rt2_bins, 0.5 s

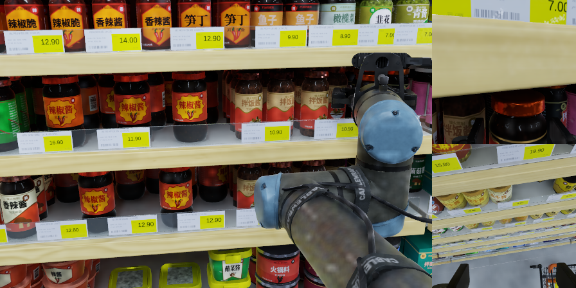R 371 -458 -124, 49 1 -87, -1 -100 -2, 88. L 480 245 83, 98 -22 3, -22 -98 1, 69. Camera -376 527 236, 96 2 -29, 2 -100 -1

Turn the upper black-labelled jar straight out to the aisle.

0 128 128 128 128 128 128 0 133 126 129 128 129 127 121
